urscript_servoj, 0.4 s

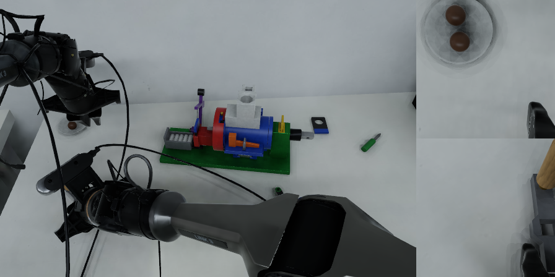R joints 64 153 -123 -29 23 36, 343 271 13, 48 53 -70, 74 -67 -1, 25. L joints -3 126 -99 6 46 -16, 513 283 75, 37 10 -93, 16 -99 -4, 12. Camera -12 20 547, 69 4 -72, 0 -100 -5
servoj([1.1088, 2.6681, -2.1500, -0.5040, 0.3946, 0.6283]) # right
rq_move(190) # right
servoj([-0.0463, 2.2004, -1.7206, 0.1076, 0.7960, -0.2757]) # left
rq_move(223) # left

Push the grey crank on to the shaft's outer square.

servoj([1.1065, 2.6638, -2.1435, -0.5042, 0.3960, 0.6303]) # right
rq_move(255) # right
rq_move(225) # left
